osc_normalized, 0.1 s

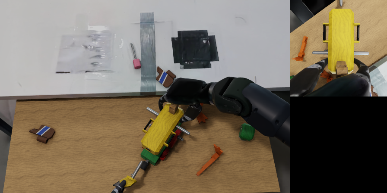R 451 -82 85, -23 13 -96, 51 86 -1, 56, tips 0 94 172, 1 166 187, -13 98 116, -31 103 119, -51 105 116. L 270 44 39, 97 -17 15, 13 -12 -98, 16, tips 37 95 172, 37 132 182, 37 94 119, 53 96 115, 70 102 112. Camera 126 -17 905, 42 2 -91, 4 -100 0

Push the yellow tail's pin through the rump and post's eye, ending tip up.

[0.006, 0.000, -0.021, 0.000, 0.000, 0.000, 0.76, 0.000, 0.000, 0.000, 0.000, 0.000, 0.000, 0.000, 0.000, 0.000, 0.000, 0.000, 0.000, 0.000, 0.000, 0.000, 0.000, 0.000, 0.000, 0.000, 0.000, 0.000, 1.00, 0.000, 0.000, 0.000, 0.000, 0.000, 0.000, 0.000, 0.000, 0.000, 0.000, 0.000, 0.000, 0.000, 0.000, 0.000]
